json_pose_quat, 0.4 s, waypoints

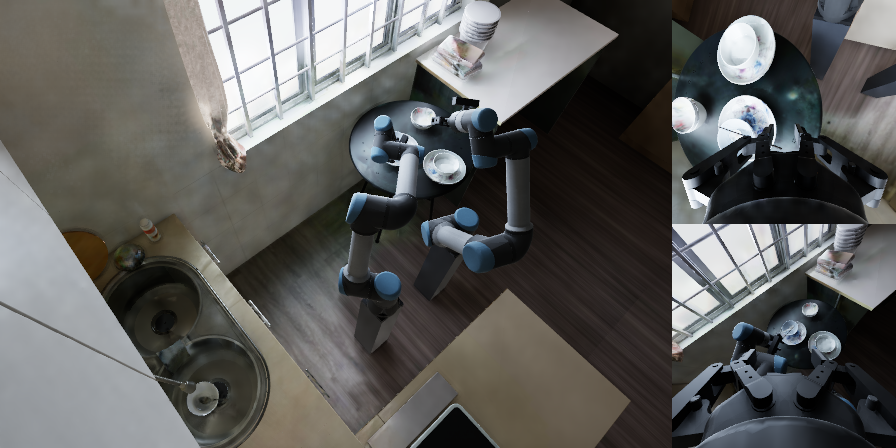R 245 -205 647, 61 -24 -75, -58 -78 -22, 85. L 450 -215 231, -11 -30 -95, -38 89 -24, 34. Camera -342 863 1886, 36 -33 -87, -65 -76 2
{"right": {"position": [0.245, -0.205, 0.647], "rotation": [0.006, 0.875, -0.330, 0.353], "gripper": 0.085}, "left": {"position": [0.450, -0.215, 0.231], "rotation": [0.081, 0.185, -0.969, 0.141], "gripper": 0.034}}

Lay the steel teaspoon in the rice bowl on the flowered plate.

{"left": {"position": [0.596, -0.028, 0.229], "rotation": [0.061, 0.455, -0.876, 0.148]}}
